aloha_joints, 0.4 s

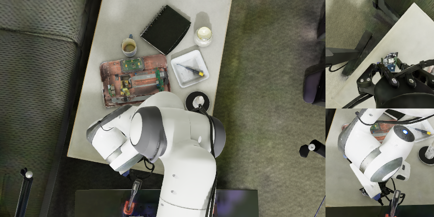R joints -9 79 26 -120 48 197 11, 317 157 41, -13 24 -96, 87 49 1, 51. Camera 265 20 1470, 15 0 -99, 0 -100 0
[-0.153, 1.373, 0.454, -2.095, 0.835, 3.431, 0.193, 0.58]

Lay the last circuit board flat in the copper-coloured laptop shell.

[0.230, 1.162, 0.101, -1.989, 0.742, 2.989, 0.177, 0.13]
